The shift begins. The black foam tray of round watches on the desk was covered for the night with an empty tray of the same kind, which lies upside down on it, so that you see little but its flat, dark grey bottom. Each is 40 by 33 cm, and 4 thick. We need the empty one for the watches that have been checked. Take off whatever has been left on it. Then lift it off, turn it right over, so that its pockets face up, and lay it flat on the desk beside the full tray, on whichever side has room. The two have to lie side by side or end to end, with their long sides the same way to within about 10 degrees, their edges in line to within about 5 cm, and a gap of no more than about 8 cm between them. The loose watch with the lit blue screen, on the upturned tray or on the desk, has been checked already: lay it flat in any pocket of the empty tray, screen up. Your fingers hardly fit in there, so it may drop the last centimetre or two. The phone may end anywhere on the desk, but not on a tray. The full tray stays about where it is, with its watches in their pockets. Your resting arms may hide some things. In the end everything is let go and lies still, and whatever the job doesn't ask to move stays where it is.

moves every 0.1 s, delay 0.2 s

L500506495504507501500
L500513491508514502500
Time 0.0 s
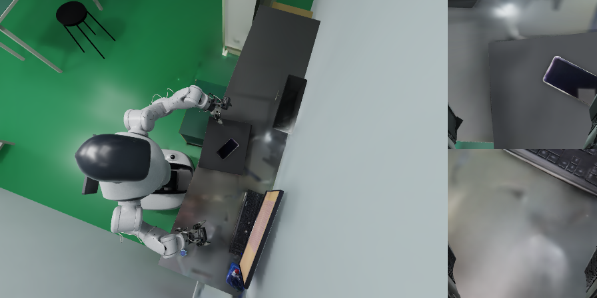C577 R479798192580557518523499403121e360788206 L510761363579556477472501404121e399774387

L500516490509515503500e495478524
L500516490509515503500e495473527
L498519491511516503495
L498519490510516503495
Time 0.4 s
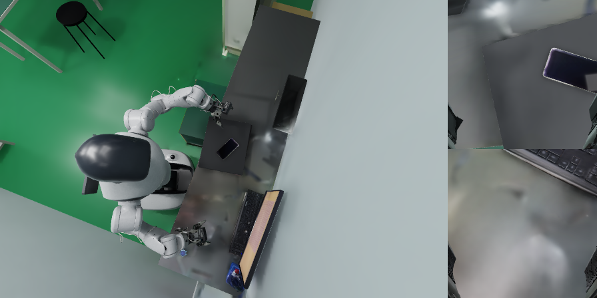C577 R479798192580557518523499403121e360788206 L510765359573560469455510411121e399769392

L499517489510516503495
L500516489510516502500e509478515
L500515489509516502500e510478514
L499517491510515503500
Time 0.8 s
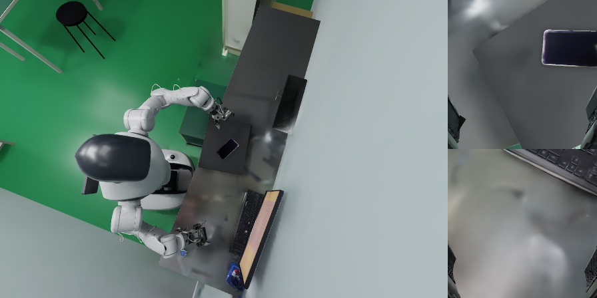C577 R479798192580557518523499403121e360788206 L509772355563568462435520427115e401763397

L500516490510515503500
L501515490510516502500
L501514491510516502494
L500515490510515502494e518486504
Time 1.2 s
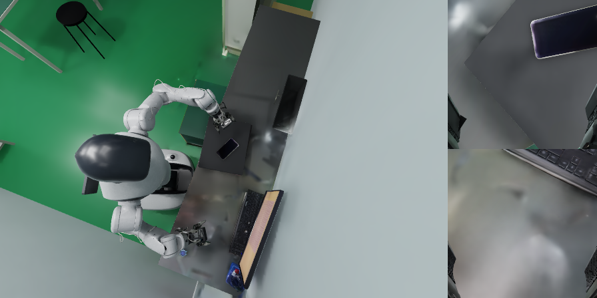C577 R479798192580557518523499403121e360788206 L508779350551575459419527448115e406756401

L501515490510515502495e518485503
L500516491510516503500
L501514490510516502500
L501514488509516502500e521482501
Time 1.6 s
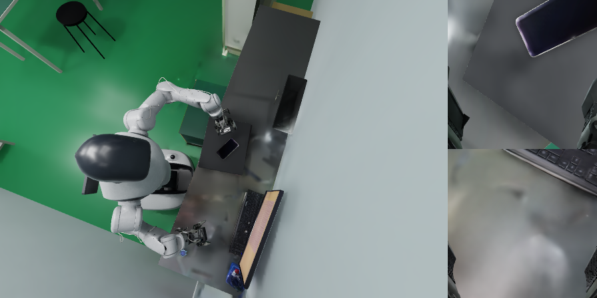C577 R479798192580557518523499403121e360788206 L508785346539583460409530472108e413752401

L501514488509516502500e522457510
L500516495512515502500
L500516496512515502500
L500515493511516502500
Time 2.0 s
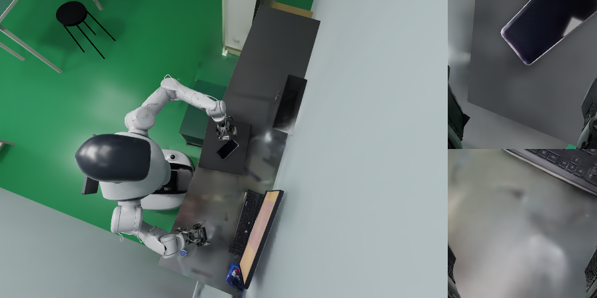C577 R479798192580557518523499403121e360788206 L508792341528588462404529498108e422743401

L501514495512516502500e530450490
L501513494512516502500
L502513494511517502500
L501514492511517502500
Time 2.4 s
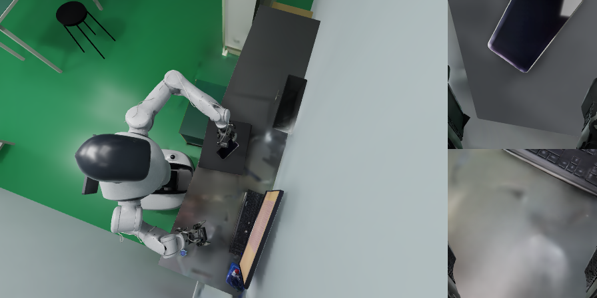C577 R479798192580557518523499403121e360788206 L507798337517594471406524524108e433725399

L502514494512516501500
L501514492511516502500
L501509496507509501500
L501507497506508501500
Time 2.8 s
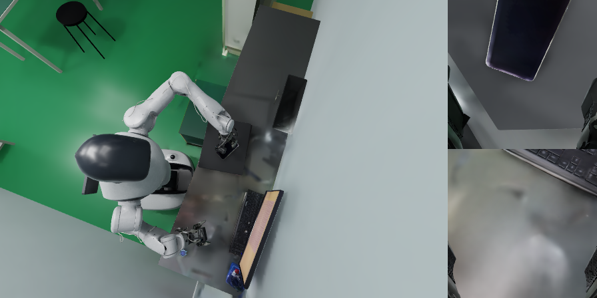C577 R479798192580557518523499403121e360788206 L507804333509598482414517549108e444714390

L501509496506509501500e514488480
L500509494506510501500
L501505498504506500500
L500504498503505501500
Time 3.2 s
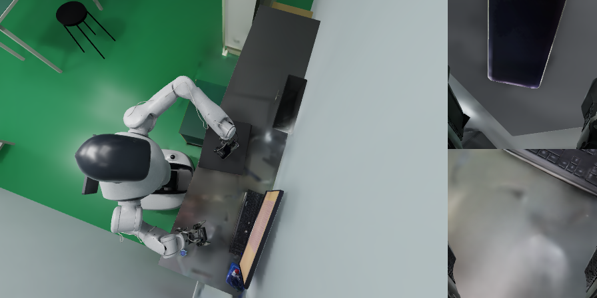C577 R479798192580557518523499403121e360788206 L507808331505599489421511561108e450709382

L500505498504505501500e509486482
L499506497504505501500e510483478
L501504500504505500500
L502504499504505500500
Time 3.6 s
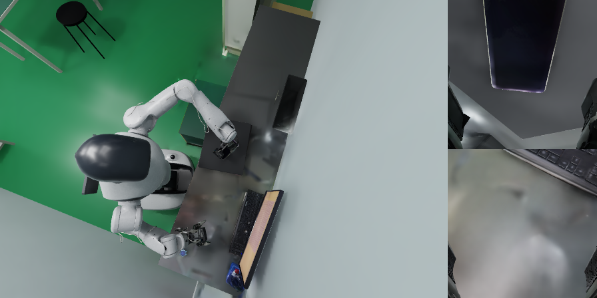C577 R479798192580557518523499403121e360788206 L507810329503600493426507567108e453707377

L501504498503505501500e507490482
L499503498502503501500e505490486
L501500503
hold
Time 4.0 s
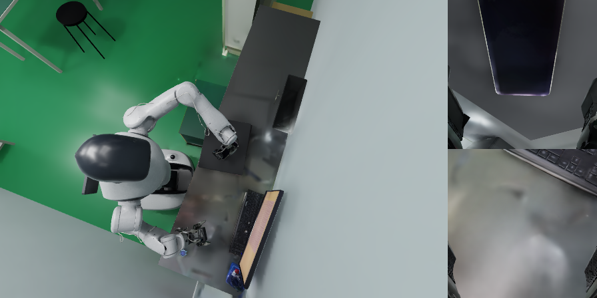C577 R479798192580557518523499403121e360788206 L507812328502600496430504572108e455703371

hold
hold
L500512499
L501523497
L498530498
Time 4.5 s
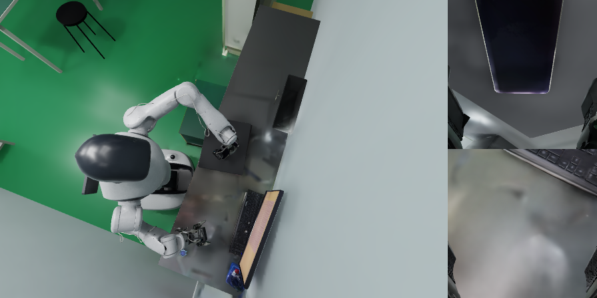C577 R479798192580557518523499403121e360788206 L508812329502600498431503572108e456703369

L499530499500499500500e508509485
L499519500e506500485
L498511502
L501508501
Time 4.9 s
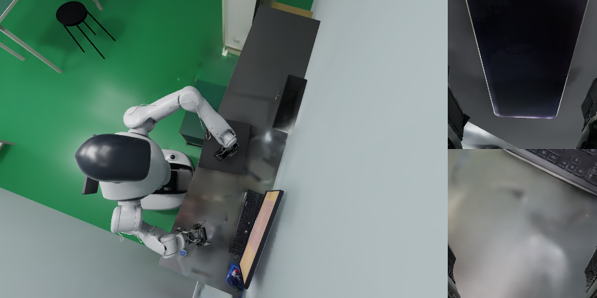C577 R479798192580557518523499403121e360788206 L508822327503600497430504572108e459707365

L500507500
L499504501e501499495
L500501500500501500460e501497496
L500500500500501500460
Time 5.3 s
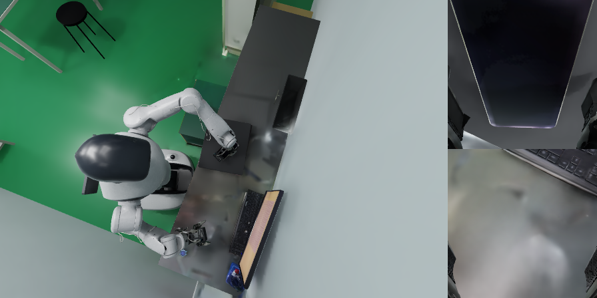C577 R479798192580557518523499403121e360788206 L507825328503600498430504572108e459708363

L501500500500500500460
L501500500500500500460
L500500500500500500460
L499501500500500500460
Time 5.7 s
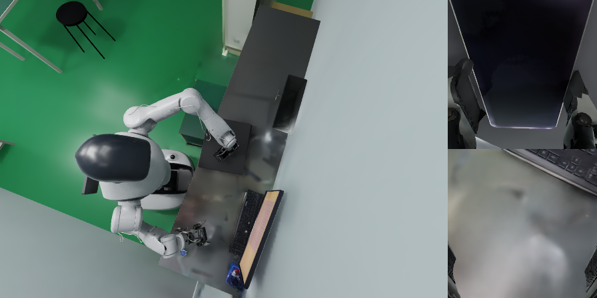C577 R479798192580557518523499403121e360788206 L508825328503600498431504572076e460707362

L499494500
L500487500
L501478501
L502472500e495476498
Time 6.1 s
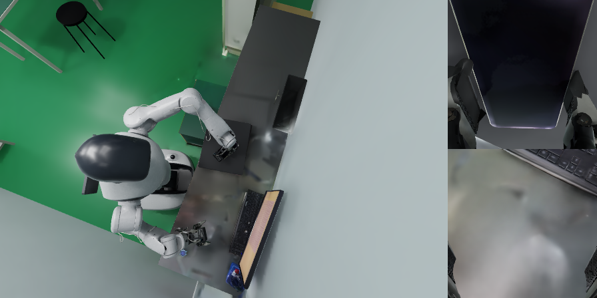C577 R479798192580557518523499403121e360788206 L507824328502600498431503572076e459706362

L502481499e497482496
L503492500
hold
hold
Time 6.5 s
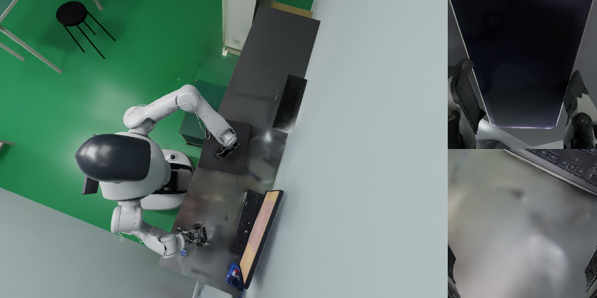C577 R479798192580557518523499403121e360788206 L507817328503600498431503572076e458700362

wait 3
L502499513500505500490
L502499527501509499490
L504500539502510499490
L502500538502511499490
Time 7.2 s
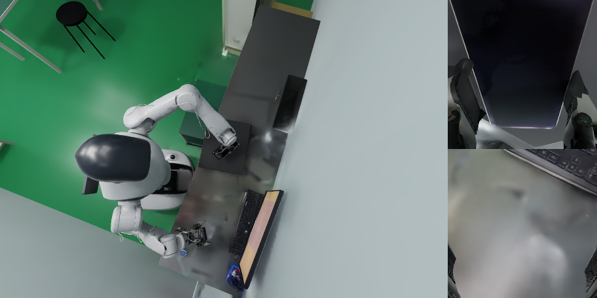C577 R479798192580557518523499403121e360788206 L508817331503600497435504576076e457699363

L503499539502510499490
L502499539502511499490
L504500540502511499490
L504500540502511499490
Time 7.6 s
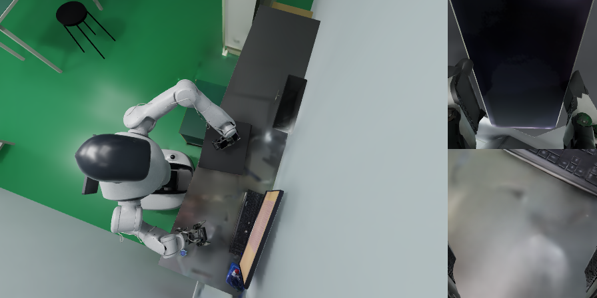C577 R479798192580557518523499403121e360788206 L509817345504600499449503586076e455698368

L503499529502507499490
L502499529502507499490
L503499533501510499490
L503500542502510499490
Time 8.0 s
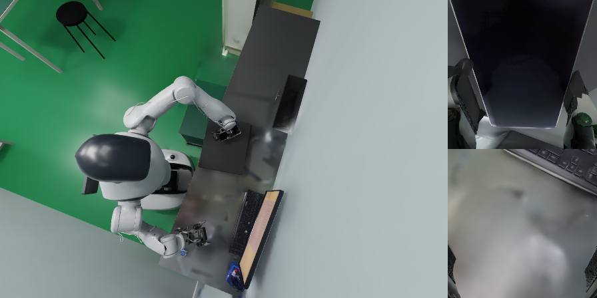C577 R479798192580557518523499403121e360788206 L510817358505600500462502593077e453697371

L502500530502507499490
L502500529502507499490
L503499533501510499490
L503499542502510499490
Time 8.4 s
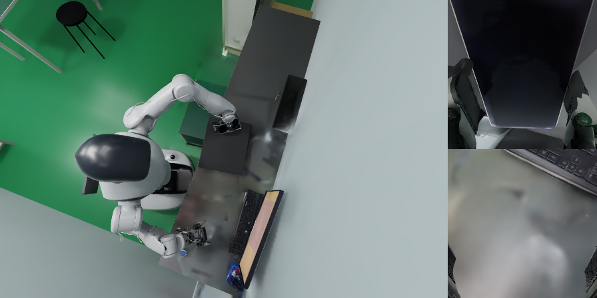C577 R479798192580557518523499403121e360788206 L511817369506600501474500596077e452697374

L501501529502507499490
L500503529502507500490
L501504533501510500490
L502504542503511499490e495512514
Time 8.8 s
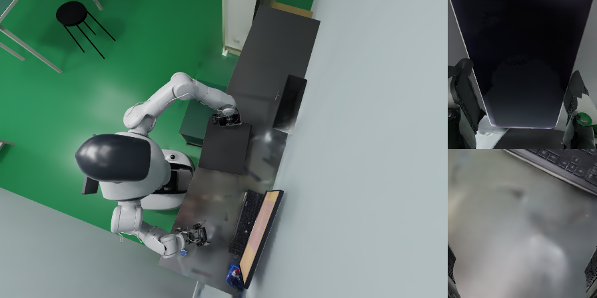C577 R479798192580557518523499403121e360788206 L512816382508600501490499599076e450698377

L500503530502507499490e495509511
L501508525501507499490
L502514530501510499490
L500519538502510500490
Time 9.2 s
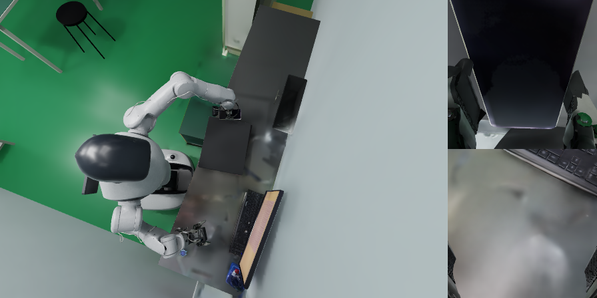C577 R479798192580557518523499403121e360788206 L513818394509600502504498600076e449702381

L499514527502506500490
L499519521503507499490
L500525519502510499490
L498528520502510500490
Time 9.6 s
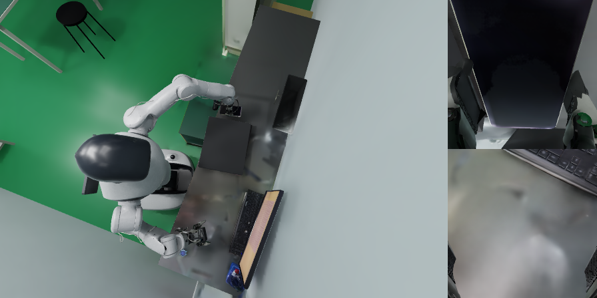C577 R479798192580557518523499403121e360788206 L515823404511599502518496598076e450710382

L499521515502507500490
L500518508501504500490
L500517503501503500490
L500516502501503500490
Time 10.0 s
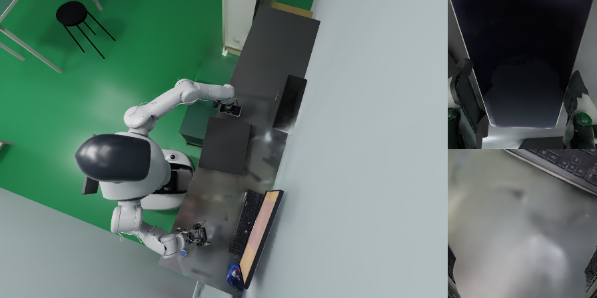C577 R479798192580557518523499403121e360788206 L514831410512599503529494596076e451718381

L500513502
L500510503500502500490
L500508502
L500507501
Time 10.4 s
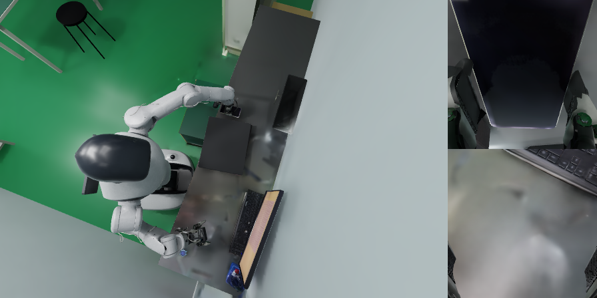C577 R479798192580557518523499403121e360788206 L515838411512599503533494594076e452725380

L501506500
L500506499
L500506500
L500505500
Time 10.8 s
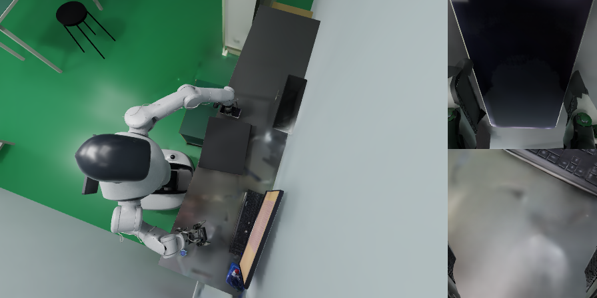C577 R479798192580557518523499403121e360788206 L515840411512599502534494594076e452728379

L501503500
hold
L500501500500500500522
L500501500500500500522
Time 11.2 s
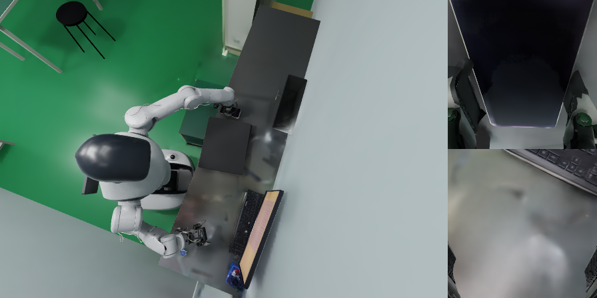C577 R479798192580557518523499403121e360788206 L515841411512599503534494594076e452730379

L500501500500500500519
hold
hold
hold
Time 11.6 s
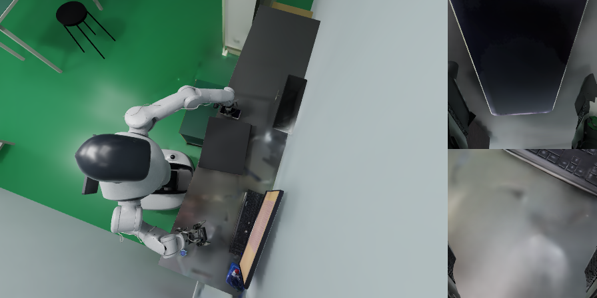C577 R479798192580557518523499403121e360788206 L515842412512599503534494594097e452730379

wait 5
R501505512506498504492 L500491500500500500495
R502510525512496508492 L499482500500499500495
R505512531514494510486 L500475500500497501464
R505512532514494510490 L500474496499495503466
R505512532514494510485e514498477 L502479487499495503460
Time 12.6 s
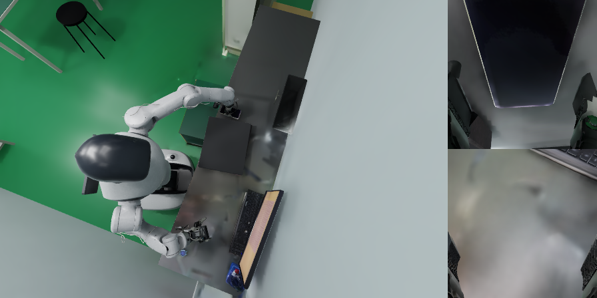C577 R479800197576560525525509404114e362789205 L515839411512599502533494594093e452726380

R505512532514494511490e513496473 L503484481499495503462
R503514531513493511486 L502492474498495504460
R504513532514494511490 L503496473498495503463
R504513532515494511485e517497481 L501499473499496503477
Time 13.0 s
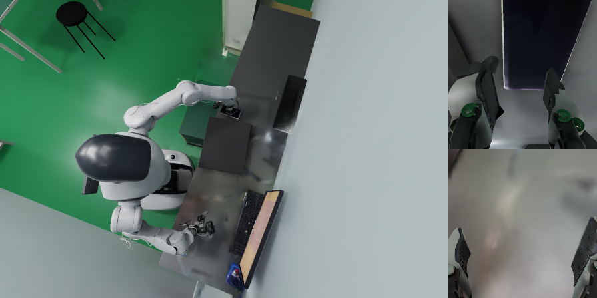C577 R481806212562563547530536412095e369789197 L514831405505600502526497597030e453719379

R505512532515494510490e517494476 L501499473499496504494
R503516529513494511485 L501498475499497502500
R504514531514494511490 L500499478
R505513533515494511485e523499492 L500499481500501500500
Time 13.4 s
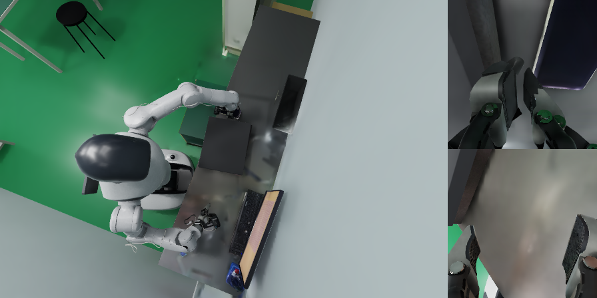C577 R483810224550559563530557423079e375789192 L514830396500600500520500598000e455717376

R505512533515495511490e523497489 L503499483500503500500
R503515530513494512494 L505499484
R504514531514494511500 L505499482500503500500
R505512533515494511500 L505499481499503500500
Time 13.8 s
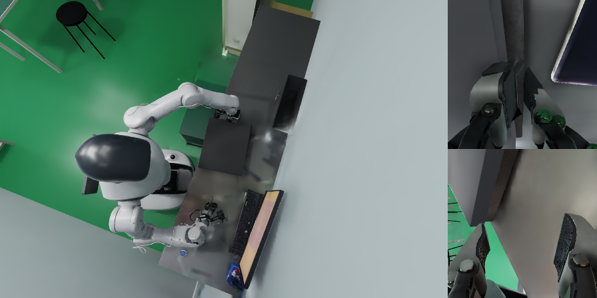C577 R484815237535550579525576440062e383789189 L514830388500600500520500598000e456715374

R505512534516495511500e528499503 L505499482500503500500
R505511534516495511500e529497501 L504499484
R503515530513494511500 L504499485500502500500
R504513532514494511500 L502500492e500502501
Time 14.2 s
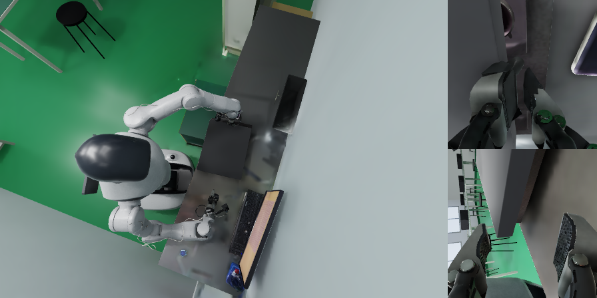C577 R486821252520533592515592464061e395790193 L516830381500600500524500597000e457714371

R505511535516494511500 L501500497e499502503
R505510530514495510500e534495515 L497494511
R505508526511496508500e532492510 L494488523
R503507512504498504500 L496478529
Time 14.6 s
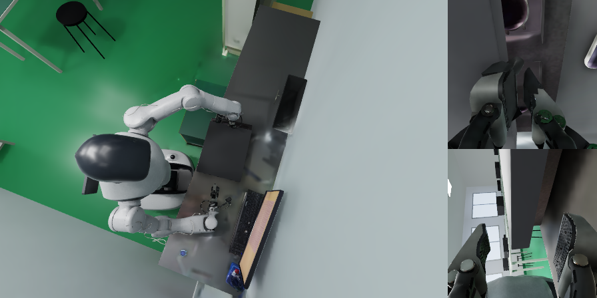C577 R487826264508515599503599485061e407790199 L517830378500600500526500597000e457714371

R501502505 L499472526
L501469523
Re504495491 L501469522
Re505494488 L501471521
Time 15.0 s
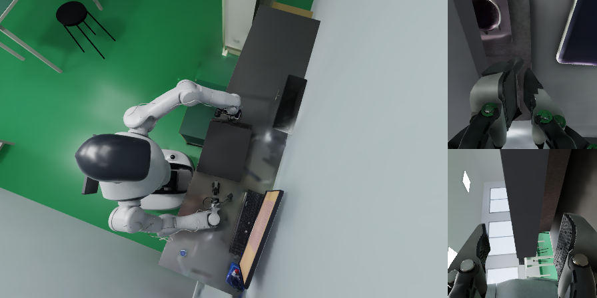C577 R488828269505509599498600491061e414789202 L516823386500600500526501597000e455710375

R499502498 L502475518
L502480516
L501488511
L500490509
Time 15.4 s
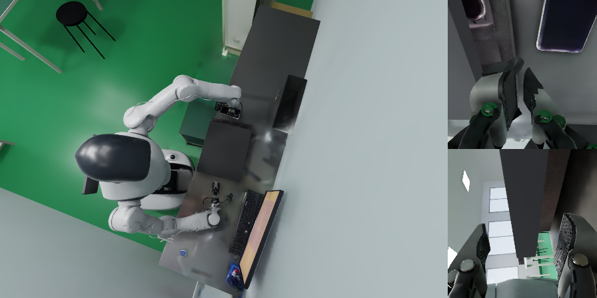C577 R488828269505509599498600491061e415788199 L516812392500600499526501597000e452704378

Re505494489 L499490509
Re506493489 L500490509
R498503498 L500491508
L500493507
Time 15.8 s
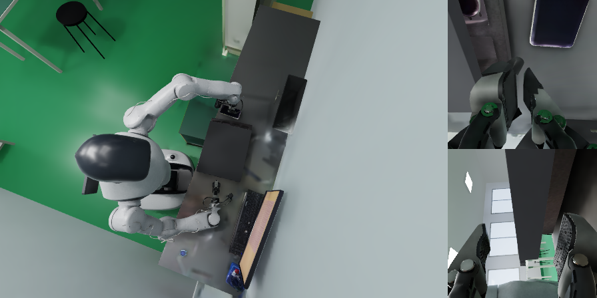C577 R488827270506507600498600493061e415787198 L517807395500600499526501597000e451703379

L500494507
L499494507
Re505495492 L500494507
Re506494492 L500494506
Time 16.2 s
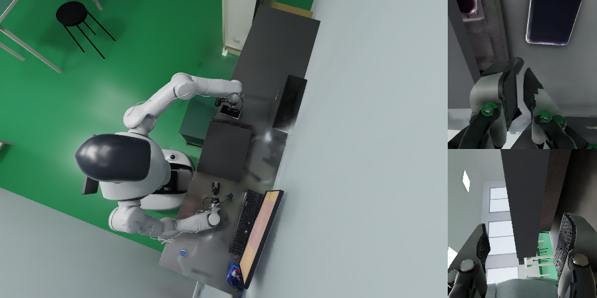C577 R488828269505509600498600491061e416786196 L517804397500600500526500597000e450702379

R500501499 L500496505
L499498504
L499499503
L499499503
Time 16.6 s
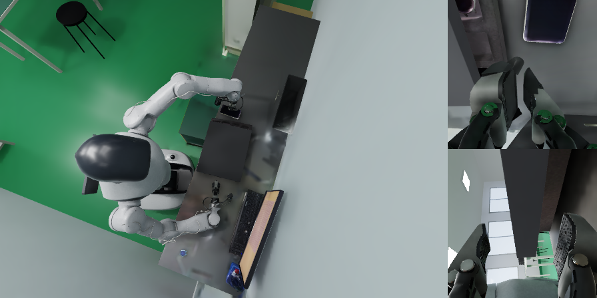C577 R488828269505509599498600491061e417785194 L517803398500600500526500597000e450701380

L499500502
L499500502
hold
hold
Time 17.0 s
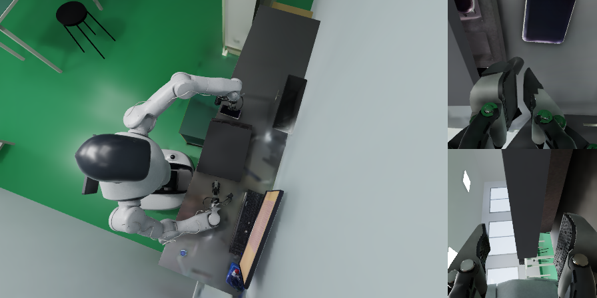C577 R488828269505509600498600492061e417785194 L517803399500600500526500597000e450701380

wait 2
R502503508500499500500
R505506517500498500500
R506504527
R506502531500498500500
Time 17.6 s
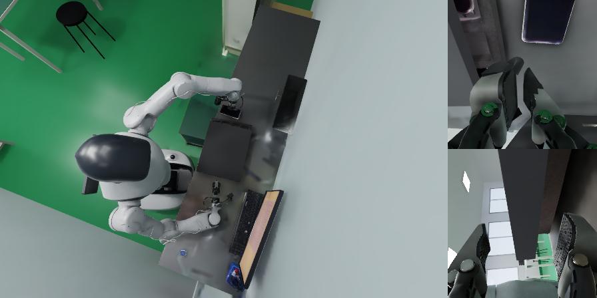C577 R489829271505509600498600491061e418785196 L517803399500600500525500597000e450701380

R505501529
R505499525
R503499518
R502499514
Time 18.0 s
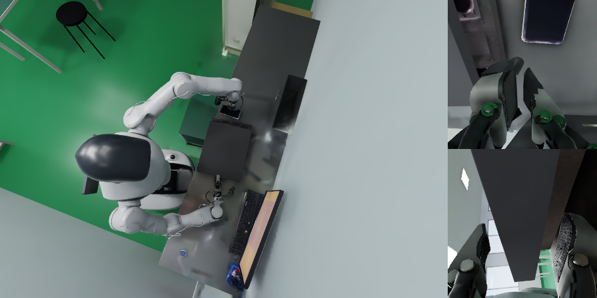C577 R491830281503509600498600491061e423784203 L517803399500600500525500597000e450701380

R501501507
R500500503
R499500501500500500460
R499500501500499500460
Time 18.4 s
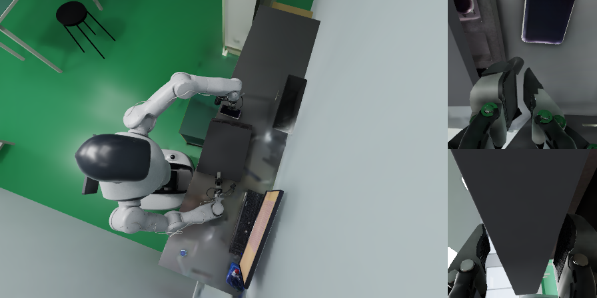C577 R492830285503509600498600491061e425784206 L517803399500600500525500597000e450701380

R498501501500499501460
R498501501500500501461
R498501501500500501461
R498501500500500500461
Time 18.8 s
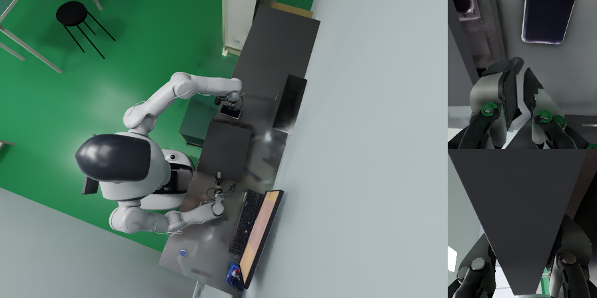C577 R493829285503508600498600492040e425784206 L517803399500600500525500597000e450701380

R499494500
R499488500502500500490e499498490
R500479499504500499490e498498488
R501474499504500498490
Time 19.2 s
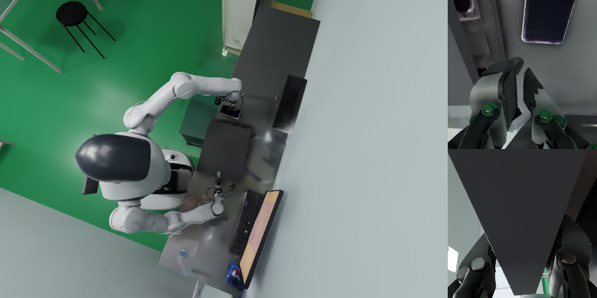C577 R492828286503508600497600492040e424784205 L517803399500600500525500597000e450701380

R503479500504500498490
R503490500
R502496500
R503495501
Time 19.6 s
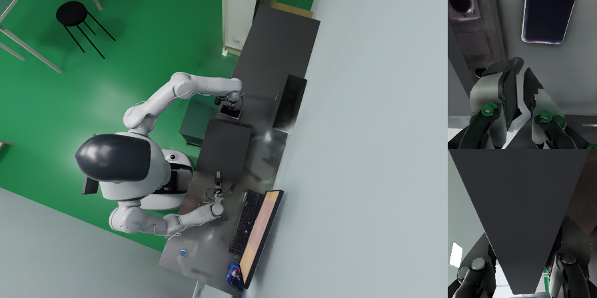C577 R492822285502504600498600496040e423784201 L517803399500600500525500597000e450701380

R503495502
R503495502
R503496501
R502497500
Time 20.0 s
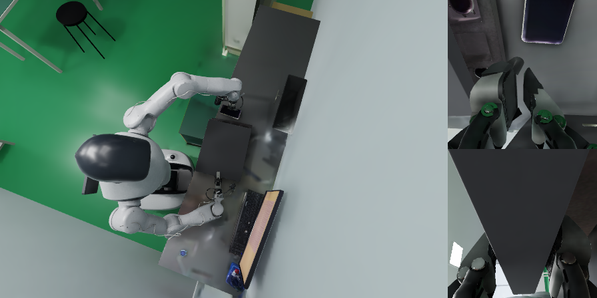C577 R491822285502504600498600496040e423784201 L517803399500600500525500597000e450701380

R501498500
hold
hold
hold
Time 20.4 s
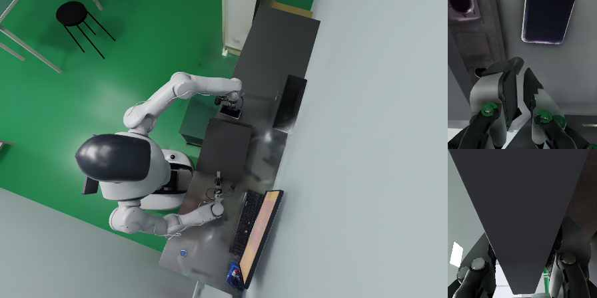C577 R492821285502503600499600497040e423784201 L517803399500600500525500597000e450701380

R502485494499502492490
R503471488499504484490
R502465482498505480490
R500467481497505481490
R500467480497504481490
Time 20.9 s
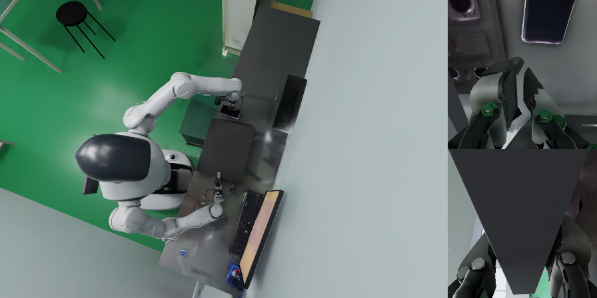C577 R494813283507504600514599495040e420784195 L517803399500600500525500597000e450701380

R500468479497504481490
R500469478497504481490
R499470477496504481490e482495481
R499472476495504481490e482495482
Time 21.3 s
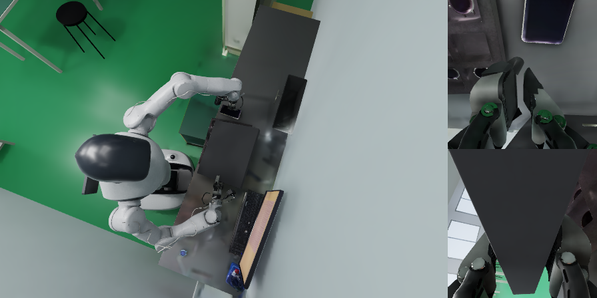C577 R494800276514505599537593491040e414782185 L517803399500600500525500597000e450701380

R500471476496505481490
R499473475495504481490
R498475475495504481490
R498478474494504481490
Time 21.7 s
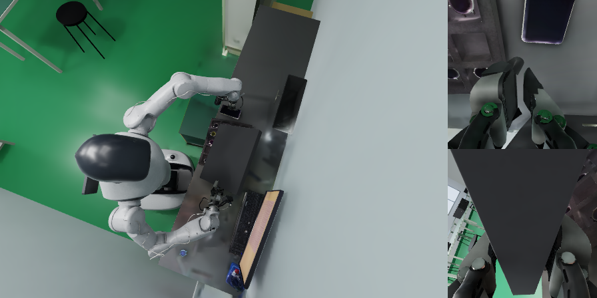C577 R495786266522506597563576481039e407779177 L517803399500600500525500597000e450701380

R497480474494504482490
R497481473494503482490
R497483473493503482490
R497486473493503482490
